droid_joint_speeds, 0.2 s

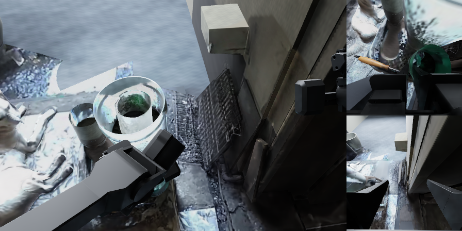R joints 0 71 74 -45 -1 1, 353 -307 276, 74 1 -67, 0 -100 -2, 86. L joints -47 95 68 -47 -24 -65, 287 103 103, 46 10 -88, 35 -93 8, 3. Camera 13 52 700, 60 -8 -80, -14 -99 0

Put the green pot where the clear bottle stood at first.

[0.00, 0.00, 0.00, 0.00, 0.00, 0.00, 0.00, 0.00, 0.01, -0.05, 0.06, 0.00, 0.00, 1.00]
